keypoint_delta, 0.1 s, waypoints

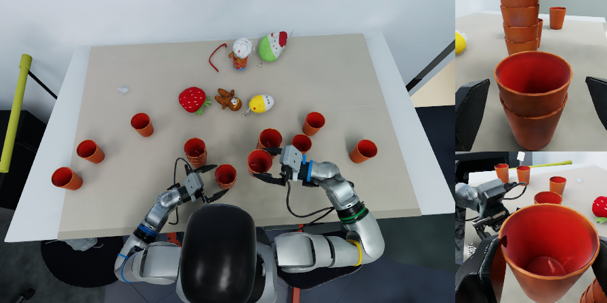R 85 657 234, -93 25 26, 27 -2 96, 66. L -26 772 223, 89 12 44, 45 1 -90, 81. Camera 872, 0 93 38, 100 0 0

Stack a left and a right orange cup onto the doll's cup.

R454515504504501502494507481 L459474488503496497498495505
